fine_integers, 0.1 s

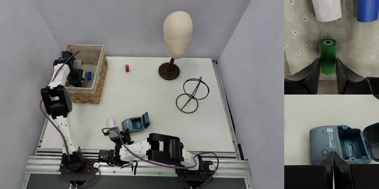R 183 61 57, 98 -3 -20, 6 -90 44, 0. L 485 396 52, 29 -1 -96, -2 -100 0, 25. Camera -134 -28 991, 51 1 -86, 2 -100 0
18276,6105,5680,21630,4779,17578,0,48505,39578,5223,31058,-355,4583,2520

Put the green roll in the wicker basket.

17825,5624,2752,22498,5231,16320,0,48481,39566,5792,31078,-411,4751,1036
